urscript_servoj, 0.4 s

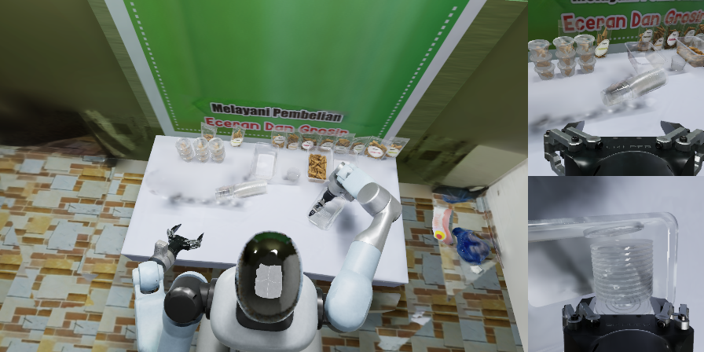R joints 29 66 -121 51 -90 22 58, 496 -212 44, -25 37 -90, -74 52 42, 76. L joints 108 -79 -71 -135 -17 33 42, 299 318 229, 78 -25 -57, -28 -96 4, 104. Camera -90 11 1477, 47 2 -88, 8 -100 2
servoj([0.5110, 1.1589, -2.1109, 0.8864, -1.5633, 0.3860, 1.0063]) # right
rq_move(67) # right
servoj([1.8836, -1.3724, -1.2463, -2.3585, -0.2903, 0.5840, 0.7393]) # left
rq_move(0) # left

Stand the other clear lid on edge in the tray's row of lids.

servoj([0.5166, 1.1568, -2.1124, 0.8879, -1.5648, 0.3871, 1.0109]) # right
rq_move(28) # right
